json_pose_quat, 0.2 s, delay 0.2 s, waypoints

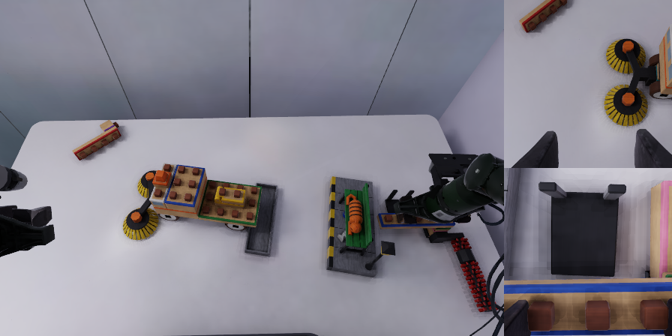R 284 -397 84, 17 1 -98, 0 -100 -1, 77. L 209 294 278, 70 -5 -72, -5 -100 1, 46. Camera 2 -33 704, 55 -1 -83, -2 -100 0
{"right": {"position": [0.284, -0.397, 0.084], "rotation": [0.003, -0.996, -0.002, -0.087], "gripper": 0.077}, "left": {"position": [0.209, 0.294, 0.278], "rotation": [0.017, 0.926, -0.022, 0.376], "gripper": 0.046}}

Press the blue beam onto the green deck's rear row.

{"right": {"position": [0.284, -0.397, 0.088], "rotation": [0.004, -0.996, 0.001, -0.089], "gripper": 0.037}, "left": {"position": [0.209, 0.294, 0.277], "rotation": [0.017, 0.928, -0.026, 0.372]}}
